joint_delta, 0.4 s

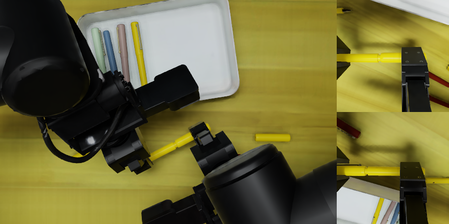R joints -86 -23 123 -135 -61 71 -32, 273 -41 78, 41 22 -89, 78 42 47, 17. L joints -80 32 -107 -103 106 66 4, 231 56 79, -42 -22 -88, -78 -40 48, 12. Camera 300 2 698, 2 2 -100, 0 -100 -2

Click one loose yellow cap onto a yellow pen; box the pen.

R506508495505493503492483 L500497501504499499498488
